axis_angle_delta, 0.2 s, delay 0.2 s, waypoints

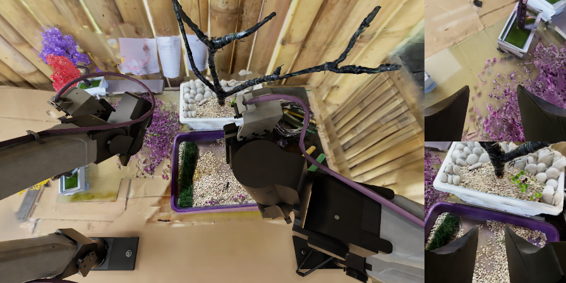R 250 -43 192, 91 25 -32, 27 -96 1, 31. L 316 322 100, 51 79 -33, 84 -54 2, 55. Camera 66 6 547, 42 0 -91, -1 -100 -1

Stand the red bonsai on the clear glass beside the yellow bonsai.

right position: 0.0 0.0 0.0; rotation: -0.77 -0.45 -0.44 0.6; gripper: 3.1
left position: 5.3 1.5 -1.4; rotation: 0.91 0.35 0.21 4.0; gripper: 5.6
